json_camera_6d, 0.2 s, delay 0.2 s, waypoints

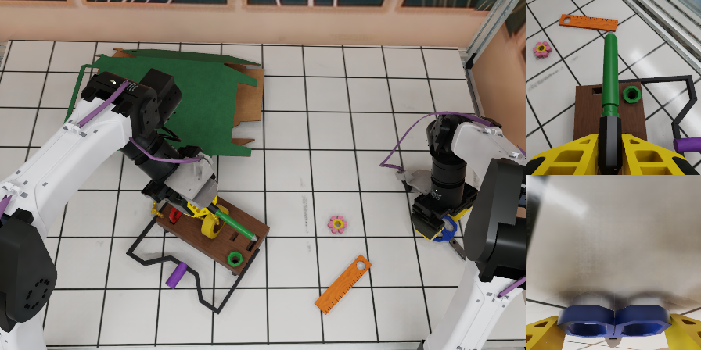R 361 101 907, 19 72 66, 82 -49 30, 61. L -93 47 735, 58 64 50, -56 76 -32, 14. Camera 859, 5 -44 -90
{"right": {"position": [0.361, 0.101, 0.907], "rotation": [-0.543, -0.487, 0.684, 0.818, -0.490, 0.301], "gripper": 0.061}, "left": {"position": [-0.093, 0.047, 0.735], "rotation": [0.586, 0.100, -0.804, -0.563, 0.764, -0.315], "gripper": 0.014}}

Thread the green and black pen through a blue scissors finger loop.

{"right": {"position": [0.334, 0.088, 0.868], "rotation": [-0.598, -0.564, 0.570, 0.794, -0.511, 0.328], "gripper": 0.048}, "left": {"position": [-0.093, 0.047, 0.735], "rotation": [0.585, 0.094, -0.806, -0.557, 0.768, -0.315], "gripper": 0.000}}
